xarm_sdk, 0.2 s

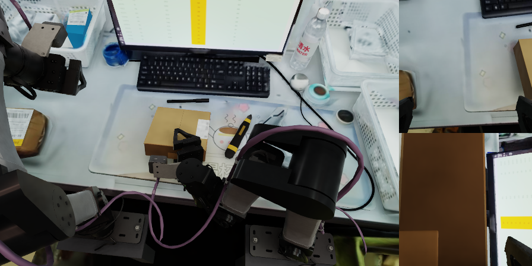R 218 70 82, 83 48 -28, 33 -2 94, 71. L 243 316 272, 47 -3 -88, -6 -100 0, 90. Camera -103 -7 709, 50 3 -87, 10 -100 2
right.set_servo_cartesian([217.9, 70.4, 81.6, 106.6, -9.8, 116.9])
right.set_gripper_position(677)
left.set_servo_cartesian([243.4, 316.2, 272.0, 179.9, -28.1, -3.7])
left.set_gripper_position(850)

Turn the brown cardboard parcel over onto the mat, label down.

right.set_servo_cartesian([218.8, 69.3, 61.0, 115.0, -2.7, 117.0])
right.set_gripper_position(808)
